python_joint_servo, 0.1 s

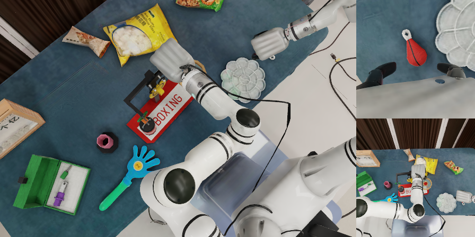R joints 42 -60 -7 -59 -143 60 6, 360 -381 78, 10 -33 -94, 24 92 -30, 67, tips -1 88 132, -12 146 148, -18 69 92, -34 75 80, -51 77 69. L joints -106 -87 -36 -89 -30 84 58, 482 -75 289, 14 -50 -85, 99 3 15, 16, tips -2 100 114, 16 117 144, 20 69 88, 37 74 78, 53 77 69. Camera 256 158 1052, 13 -14 -98, -69 -73 1
right.servo_j([0.735, -1.048, -0.126, -1.022, -2.499, 1.053, 0.104])
right.gripper.move(0.067)
right.move_thumb(-0.001, 0.088, 0.132)
right.move_index(-0.012, 0.146, 0.148)
right.move_middle(-0.018, 0.069, 0.092)
right.move_ring(-0.034, 0.075, 0.080)
right.move_little(-0.051, 0.077, 0.069)
left.servo_j([-1.843, -1.518, -0.629, -1.547, -0.518, 1.459, 1.018])
left.gripper.move(0.016)
left.move_thumb(-0.002, 0.100, 0.114)
left.move_index(0.016, 0.117, 0.144)
left.move_middle(0.020, 0.069, 0.088)
left.move_ring(0.037, 0.074, 0.078)
left.move_little(0.053, 0.077, 0.069)

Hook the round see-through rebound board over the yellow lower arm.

right.servo_j([0.735, -1.047, -0.124, -1.022, -2.501, 1.052, 0.101])
right.gripper.move(0.074)
right.move_thumb(-0.001, 0.088, 0.131)
left.servo_j([-1.850, -1.526, -0.622, -1.539, -0.511, 1.464, 1.015])
left.gripper.move(0.000)
